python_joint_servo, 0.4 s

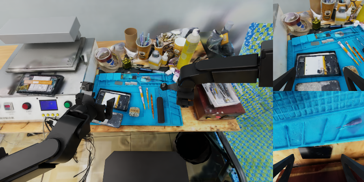R joints -67 32 111 -85 -61 13 67, 499 -184 26, -3 -18 -98, 98 -19 0, 90. L joints 5 -47 -57 128 29 48 -31, 441 172 144, 82 -24 -52, -28 -96 0, 85. Torso joints 59. Base. Camera 221 24 561, 51 4 -86, 1 -100 -4
right.servo_j([-1.174, 0.562, 1.934, -1.491, -1.064, 0.235, 1.161])
right.gripper.move(0.090)
left.servo_j([0.094, -0.813, -0.996, 2.240, 0.501, 0.842, -0.538])
left.gripper.move(0.085)
torso.move(0.059)
base.move(0.000, 0.000, 0.000)

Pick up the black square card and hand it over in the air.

right.servo_j([-1.166, 0.549, 1.940, -1.462, -1.054, 0.238, 1.145])
right.gripper.move(0.091)
left.gripper.move(0.086)
